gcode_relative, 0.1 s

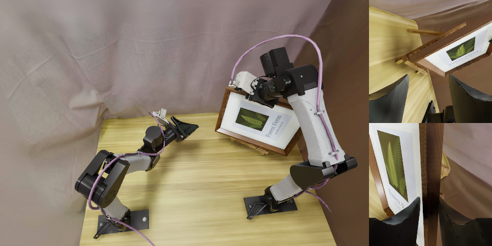R 322 -282 322, 48 5 -88, 80 -44 41, 24. L 320 -21 171, 57 -82 -5, -24 -22 94, 54. Camera -93 43 917, 51 -3 -86, -11 -99 -3

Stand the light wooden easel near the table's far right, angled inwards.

T1 G91 G1 X2.2 Y-2.3 Z-2.8 A0.0 B0.4 C-0.3 S0.0
T2 G91 G1 X0.0 Y0.0 Z0.0 A0.0 B0.0 C0.0 S54.6
